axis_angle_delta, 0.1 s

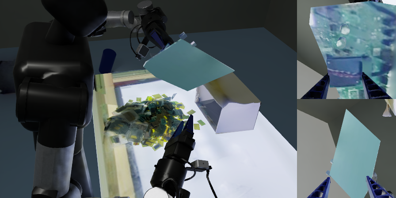R 358 -166 309, 62 75 24, -26 49 -83, 55. L 360 51 448, -4 -99 -10, 72 4 -69, 50. Camera 72 -758 895, 20 77 -61, 97 -26 0

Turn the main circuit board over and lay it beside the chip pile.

right position: 0.1 0.5 0.1; rotation: 0.99 0.10 -0.10 4.1
left position: 1.2 -3.3 1.1; rotation: -0.92 0.23 0.31 5.1; gripper: 0.8
